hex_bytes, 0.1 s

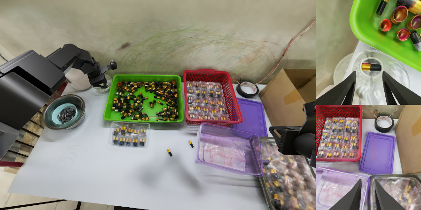R 366 416 152, 2 75 66, 100 0 -4, 20. L -283 561 458, 5 99 15, 41 11 -91, 43. Base. Camera 593, 0 86 50, 100 0 0

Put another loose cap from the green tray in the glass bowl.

800800800800800800C8F7FC7FD802800800800927800800800
